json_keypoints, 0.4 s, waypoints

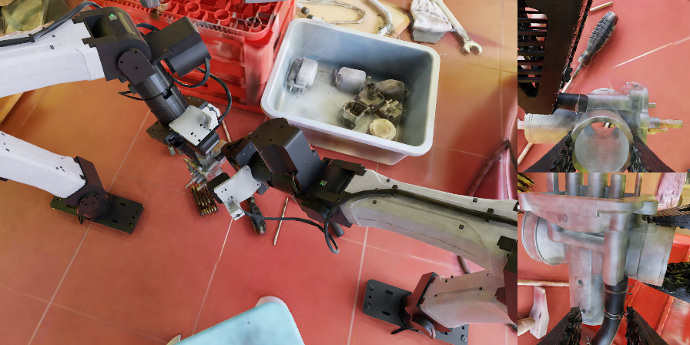R 152 80 160, 30 78 -55, 19 52 83, 30. L 131 131 175, -19 -46 -87, -93 36 1, 33. Camera -113 -59 728, 39 12 -91, 31 -95 1
{"right": {"points": [116.2, -13.7, 226.4, 147.4, 66.9, 139.5, 156.9, 92.8, 181.2]}, "left": {"points": [154.1, 186.1, 279.6, 106.9, 140.7, 175.6, 156.0, 121.5, 175.1]}}

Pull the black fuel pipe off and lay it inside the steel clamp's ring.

{"right": {"points": [119.3, -9.3, 225.4, 149.3, 71.9, 138.4, 160.0, 97.8, 181.5]}, "left": {"points": [154.4, 184.7, 280.2, 121.6, 133.4, 176.3, 140.2, 126.0, 176.0]}}
